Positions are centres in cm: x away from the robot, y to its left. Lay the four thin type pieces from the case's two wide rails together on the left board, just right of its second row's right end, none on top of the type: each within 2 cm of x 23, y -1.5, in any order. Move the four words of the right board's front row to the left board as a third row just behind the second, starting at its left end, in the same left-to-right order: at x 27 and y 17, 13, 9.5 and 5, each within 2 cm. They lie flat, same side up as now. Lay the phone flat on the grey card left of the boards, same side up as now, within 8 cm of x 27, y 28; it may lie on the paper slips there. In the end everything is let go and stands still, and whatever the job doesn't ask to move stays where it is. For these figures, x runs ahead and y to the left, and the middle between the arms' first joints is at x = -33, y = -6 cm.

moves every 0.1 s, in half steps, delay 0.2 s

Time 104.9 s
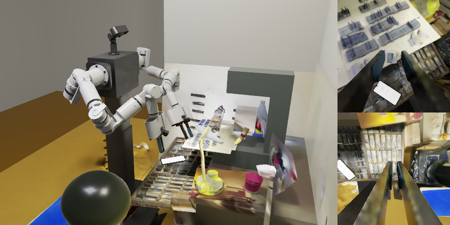C520 R492677592519598492465500406008e430627559 L531683647540581456426499432031e511610749

L500500500500500500468
L500500500500500500479
L499502502500500500482
L500502500500500500482
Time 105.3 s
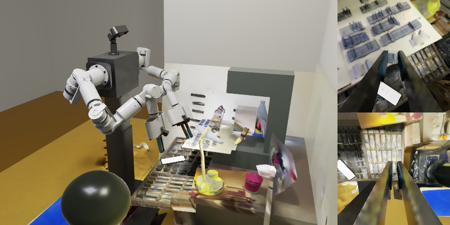C520 R492677592519598492465500406008e430627559 L532683647540581456427499432019e511610750

L500500500500500500482
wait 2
L500486500
L500472500
L500472500
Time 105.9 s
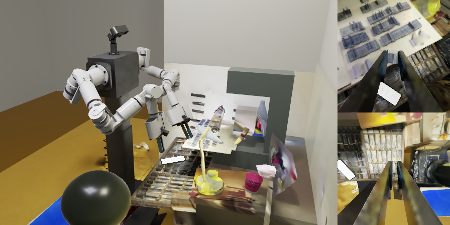C520 R492677592519598492465500406008e430627559 L532683648540581456427499432019e511610750

L500474500
L500486500
hold
hold
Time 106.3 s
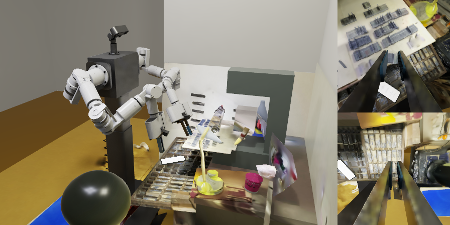C520 R492677592519598492465500406008e430627559 L532678648539581456427499432019e512608750

hold
L519498522500490500490
L536498542500480500490
L555498563500470500490
L572496581500460500490
